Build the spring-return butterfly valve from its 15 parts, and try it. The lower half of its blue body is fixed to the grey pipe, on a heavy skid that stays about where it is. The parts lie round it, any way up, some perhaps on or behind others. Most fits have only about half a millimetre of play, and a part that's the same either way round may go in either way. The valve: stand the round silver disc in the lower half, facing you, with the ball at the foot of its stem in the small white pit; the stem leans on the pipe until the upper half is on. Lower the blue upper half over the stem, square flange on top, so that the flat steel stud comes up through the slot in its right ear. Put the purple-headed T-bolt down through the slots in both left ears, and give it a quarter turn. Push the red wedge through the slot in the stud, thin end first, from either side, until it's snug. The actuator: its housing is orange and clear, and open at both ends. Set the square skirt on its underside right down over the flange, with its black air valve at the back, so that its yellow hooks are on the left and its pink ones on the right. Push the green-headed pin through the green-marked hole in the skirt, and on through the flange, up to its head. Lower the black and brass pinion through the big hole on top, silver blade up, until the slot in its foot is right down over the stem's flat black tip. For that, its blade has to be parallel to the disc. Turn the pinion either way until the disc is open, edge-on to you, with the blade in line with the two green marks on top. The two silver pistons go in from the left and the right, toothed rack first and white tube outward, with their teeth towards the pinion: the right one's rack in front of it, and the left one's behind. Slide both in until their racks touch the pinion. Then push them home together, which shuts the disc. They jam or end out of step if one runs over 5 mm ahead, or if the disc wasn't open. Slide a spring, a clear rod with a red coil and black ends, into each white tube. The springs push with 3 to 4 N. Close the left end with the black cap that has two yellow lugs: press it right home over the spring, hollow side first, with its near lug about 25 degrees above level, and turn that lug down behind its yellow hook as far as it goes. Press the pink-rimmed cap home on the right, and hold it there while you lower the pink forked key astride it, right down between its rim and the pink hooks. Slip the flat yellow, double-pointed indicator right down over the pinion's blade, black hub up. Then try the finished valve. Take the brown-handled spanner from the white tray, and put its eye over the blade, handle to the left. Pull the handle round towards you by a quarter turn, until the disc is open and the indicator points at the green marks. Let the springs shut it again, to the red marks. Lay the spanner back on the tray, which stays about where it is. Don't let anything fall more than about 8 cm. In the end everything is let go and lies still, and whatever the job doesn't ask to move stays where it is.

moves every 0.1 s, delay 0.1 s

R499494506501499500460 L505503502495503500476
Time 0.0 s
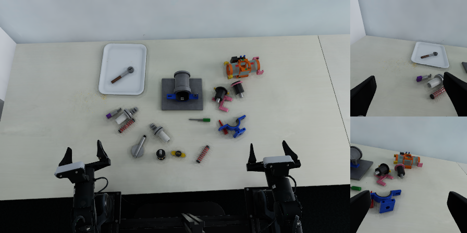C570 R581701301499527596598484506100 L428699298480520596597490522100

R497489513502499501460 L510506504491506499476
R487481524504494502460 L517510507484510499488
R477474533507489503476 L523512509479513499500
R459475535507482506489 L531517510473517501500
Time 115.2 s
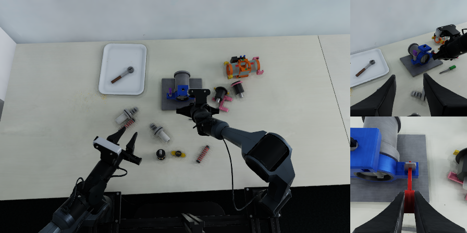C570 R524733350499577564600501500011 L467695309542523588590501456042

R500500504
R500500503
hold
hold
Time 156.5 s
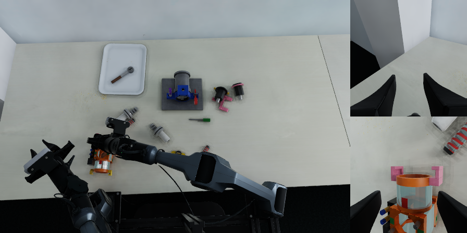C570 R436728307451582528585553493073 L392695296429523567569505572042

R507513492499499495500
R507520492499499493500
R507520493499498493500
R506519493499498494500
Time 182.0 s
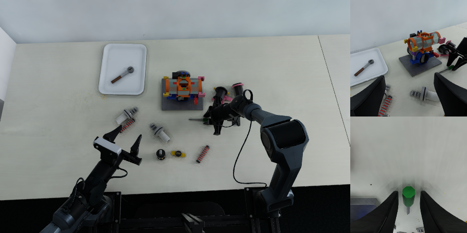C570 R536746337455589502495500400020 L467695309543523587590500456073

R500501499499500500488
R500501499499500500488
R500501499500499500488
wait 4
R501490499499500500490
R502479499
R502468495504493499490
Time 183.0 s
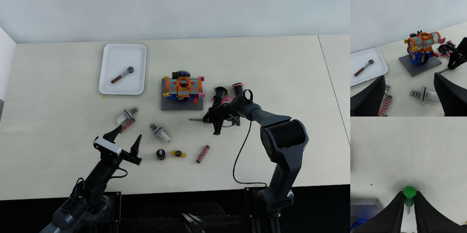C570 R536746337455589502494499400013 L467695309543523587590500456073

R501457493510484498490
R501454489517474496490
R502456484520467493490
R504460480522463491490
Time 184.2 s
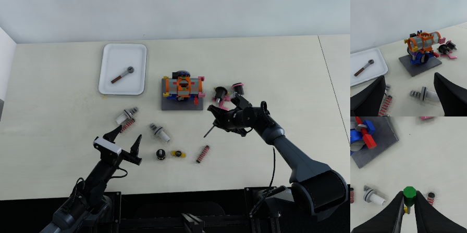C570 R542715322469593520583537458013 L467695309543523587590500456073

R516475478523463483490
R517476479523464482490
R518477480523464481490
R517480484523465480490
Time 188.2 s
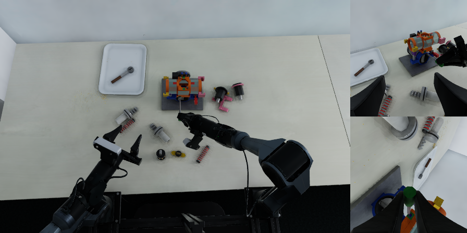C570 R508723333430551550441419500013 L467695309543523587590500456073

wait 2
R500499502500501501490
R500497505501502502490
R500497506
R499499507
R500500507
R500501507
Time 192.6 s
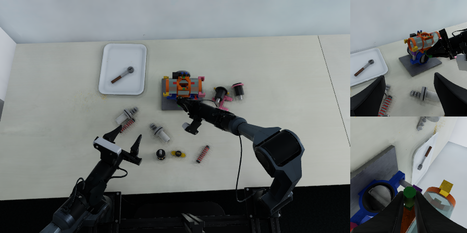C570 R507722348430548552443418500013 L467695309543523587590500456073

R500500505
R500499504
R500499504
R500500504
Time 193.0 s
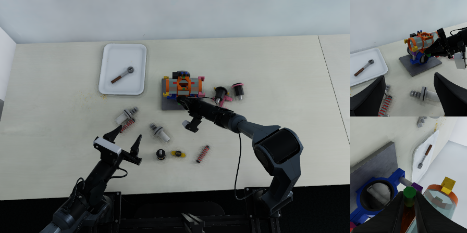C570 R507722350430548552443418500013 L467695309543523587590500456073

R500499504
R500499503
R499499502
R500499502
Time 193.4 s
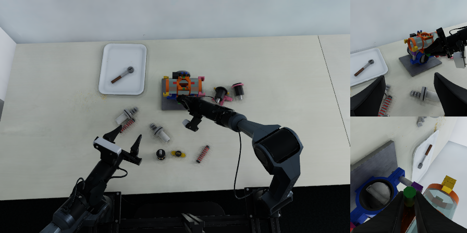C570 R507722351429549551444417500013 L467695309543523587590500456073

R500500502
R499500502
R499499502
R499499502
R500499502
R500500501501500499518
R499500499501500500518
R503498497501500500514
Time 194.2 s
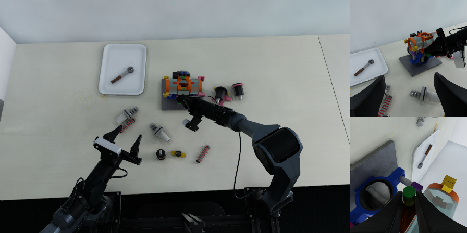C570 R507722351429548552444417500023 L467695309543523587590500456073

R506497492
R510495487
R511492484
R510491483
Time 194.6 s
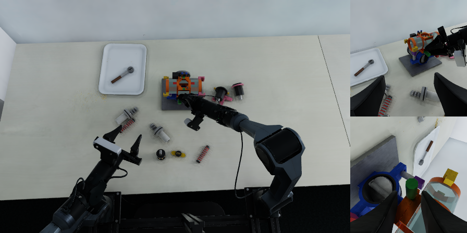C570 R510721351430548553444417502030 L467695309543523587590500456073

R508492484
R506494485
R505495485
R504496486
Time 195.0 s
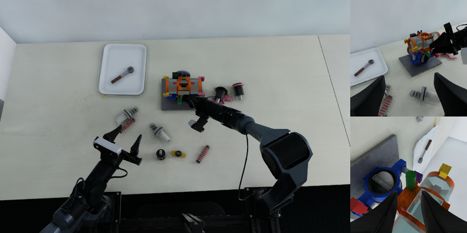C570 R513719349430548554444417501030 L467695309543523587590500456073

R504496486
R504496486
R502497488
R500498489
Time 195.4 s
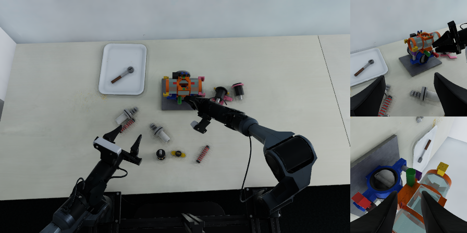C570 R515717348430548554444417501030 L467695309543523587590500456073

R499499490
R499500490
R498500491
R498500491
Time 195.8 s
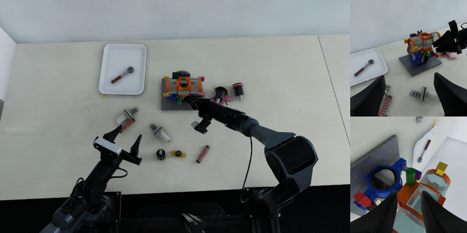C570 R516717347430548553444417501030 L467695309543523587590500456073

R498500493
R498500495
R498500496
R498500498
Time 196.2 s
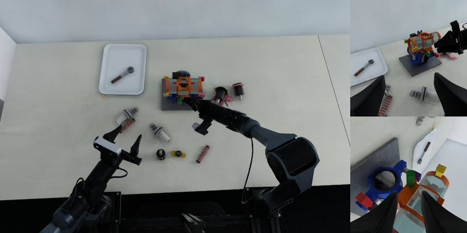C570 R516717346430548553444417501030 L467695309543523587590500456073

hold
hold
hold
hold
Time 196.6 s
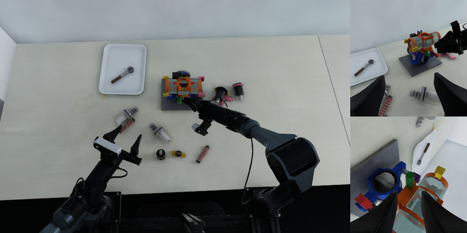C570 R515717345429548552444417500030 L467695309543523587590500456073

R504494497496503503512 L508501493496504498462
R509487495494507506512 L517502485493509496462
R517478490489512512506 L527505469487515495477
R525474487486517515500 L533505457482520494495
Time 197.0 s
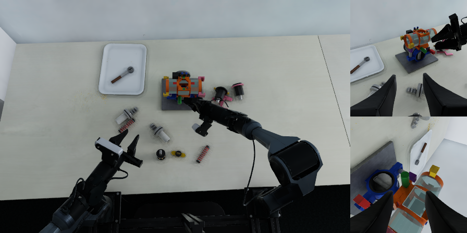C570 R516714343429546552448415505041 L469697307548527584587497451039

R532471483481522519500 L527511449475519497500
R536470479479524522500 L519516446471516501500
R538472476478526525500 L507520456468508506500
R527484485484518517500 L502513473479502507500
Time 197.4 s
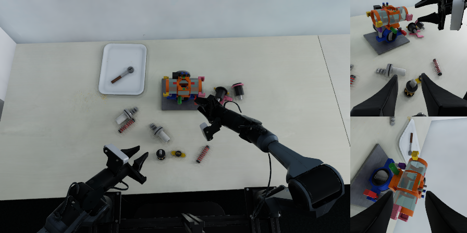C570 R525702337431541560473409531041 L477702292563546562576479439036

R527486485484519517500 L497513481481496510500
R530486482483521521500 L499516489481490514500
R534486477480524526500 L500519495478484519500
R532491478479525529500 L505518504483478522500
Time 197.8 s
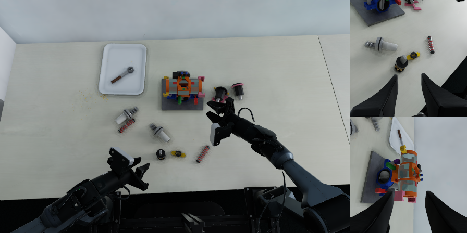C570 R533695330435537566503414551041 L478708285556567549580473446036

R529495480479524530500 L510516509489475523500
R526500483480524532500 L516511511499476519500
R525502486480524533500 L520508511505478515500
R525505488481523534500 L521504509509482510500
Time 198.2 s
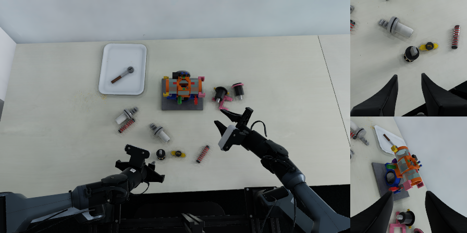C570 R540692322440532573542435563041 L482714287525584549595489470036

R525506490481523535500 L521502508511485506500
R523507491483521533500 L514505510509491503500
R521505492485520532500 L508507513506494501500
R518504494489517527500 L503504510503497500500
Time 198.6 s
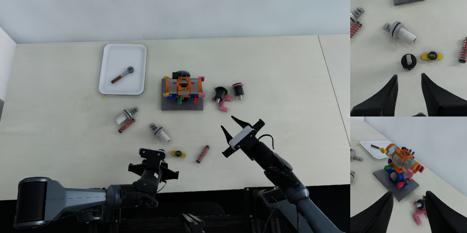C570 R547695317448529580575469559041 L489718289510581558599499483036

R517504495491514523500 L502501506
R513504497493511517500 L500499504
R509502497495508514500 L499499503
R507501500497505508500 L499499502
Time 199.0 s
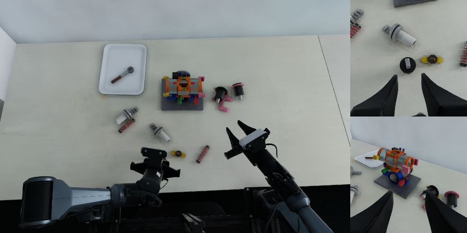C570 R552696315454526585587495549041 L489719291510580559599499484036

R504500501498503504500 L499499502
R502499501 L498499502
L498499501
R502500501 L498499501
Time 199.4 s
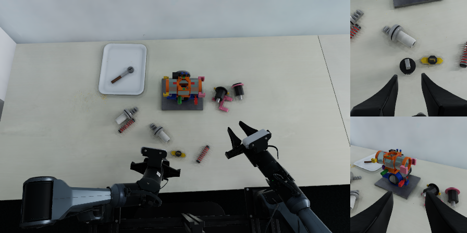C570 R553696315455525586589501546041 L490718291510580559599499484036

R502501501 L498499501
R501501501
R502501501
hold
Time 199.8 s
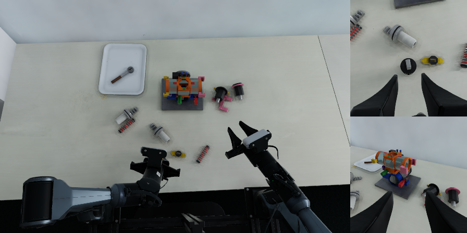C570 R553696315455525586589501546041 L489718291510580559599499485036

hold
hold
hold
L502508507
L502515512
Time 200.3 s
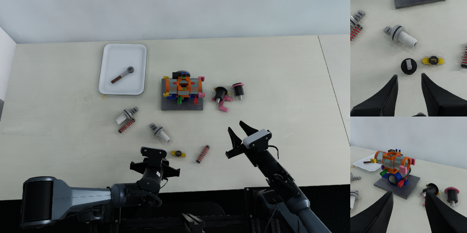C570 R553696315455525586589501546041 L489718292509580560599500485036

L504518512500501500500
L504518510
L504516508
L503515506
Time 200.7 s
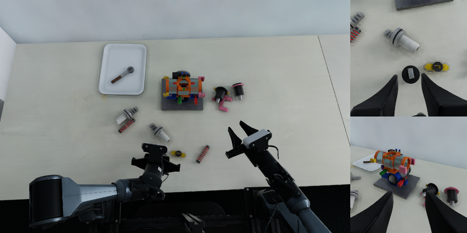C570 R553696315456525586589501546041 L489723296509579560599500486036

L503513505
L503512504
L502510503
L502510502
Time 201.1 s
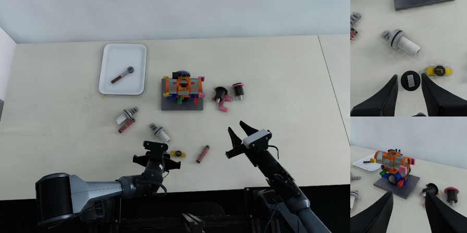C570 R553696315456525586589501546041 L490726299509579561599500485036

L501510502
L501509501
L501507499
L501505498
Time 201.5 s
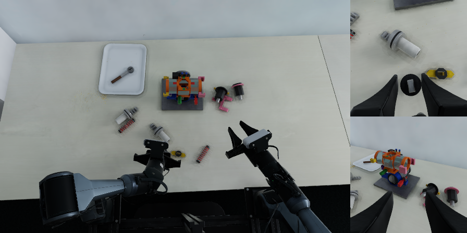C570 R553696315456525586589501546041 L490728300509579561599500485036

L500505498
L500505498
L500504497
L500503497
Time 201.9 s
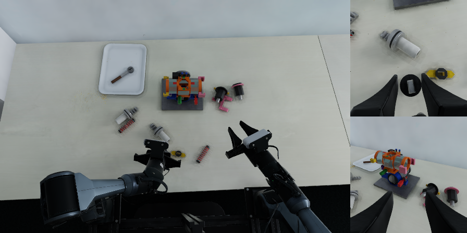C570 R553696315456525586589501546041 L490728300509579560599500485036

L500502498
hold
hold
hold
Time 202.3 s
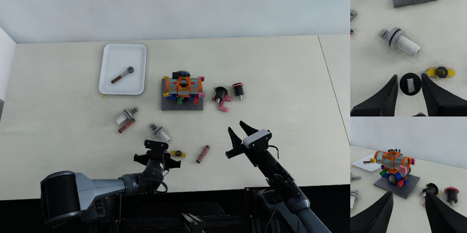C570 R553696315456525586589501546041 L490729300509580560599500485036

hold
L500500500501500500464
L500500500501500500464
L500500500500500500479
L501499500500500500493
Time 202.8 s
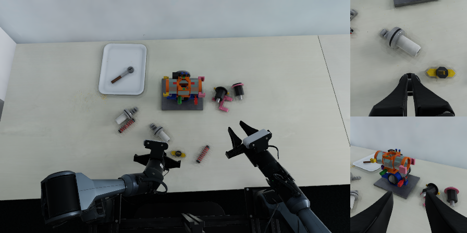C570 R553696315456525586589501546041 L490729300509580560599499485008

L501499500500501501493
L500499500500500500493
hold
hold
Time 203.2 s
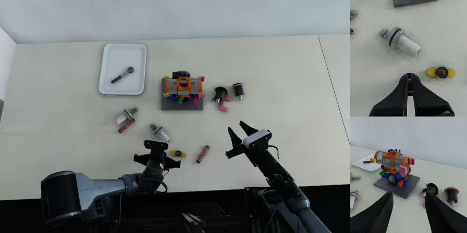C570 R553696315456525586589501546041 L490729300509580560599500485008

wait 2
L500490500
L501480500501501501493
L507465509501500502493
L514453519501500502493
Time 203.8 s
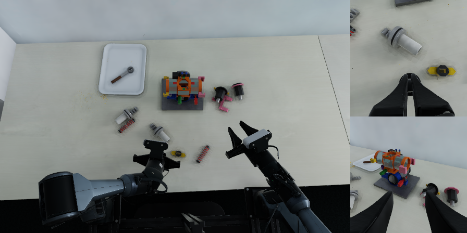C570 R553696315456525586589501546041 L490727299508580559599501485008

L524446532499500503493
L528443541497501505493
L530443546494505506493
L529446546492509506493
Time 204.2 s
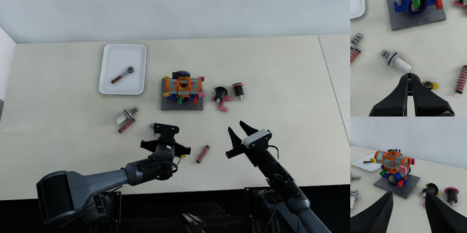C570 R553696315456525586589501546041 L498710310505582557599504485008

L527450546491514503493
L525452545491518501493
L523459548493523498493
L522463550496527496493
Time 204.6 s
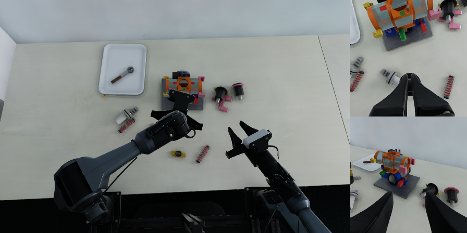C570 R553696315456525586589501546041 L507695325510588546595505470008

L519469554500530493493
L517472558503531492493
L512475559508529491493
L507476558511528491493
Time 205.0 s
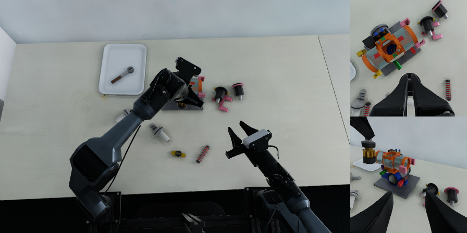C570 R553696315456525586589501546041 L513687344529589536581498441008

L502480549513523491493
L500484542513519492493
L500493527510511494493
L503500516507505495493
